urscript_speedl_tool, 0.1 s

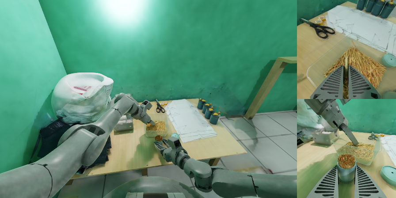R 71 648 496, -42 44 79, 89 0 47, 48. L 36 635 655, 48 80 36, 67 -7 -74, 12. Base. Camera 678, 0 54 84, 100 0 0

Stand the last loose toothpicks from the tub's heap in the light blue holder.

speedl(in_tool([0.000, 0.000, 0.000, 0.00, 0.00, 0.00]), a=5) # right
rq_move(158) # right
speedl(in_tool([0.000, 0.001, 0.006, 0.00, 0.00, 0.00]), a=5) # left
rq_move(229) # left
set_base([0.000, 0.000, 0.00])
